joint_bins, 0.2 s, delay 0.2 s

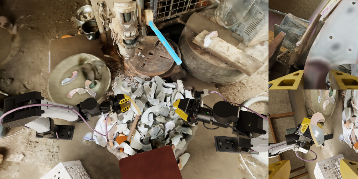R joints 75 63 47 -6 4 95, 108 -141 399, 31 87 -38, -18 -34 -92, 55. L joints -70 99 32 64 0 52, 152 76 315, 34 -94 -5, -59 -17 -79, 26. Camera -81 0 1021, 39 7 -92, 7 -100 -4

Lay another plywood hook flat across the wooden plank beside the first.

131 142 134 136 131 129 151 127 137 144 121 128 130 0
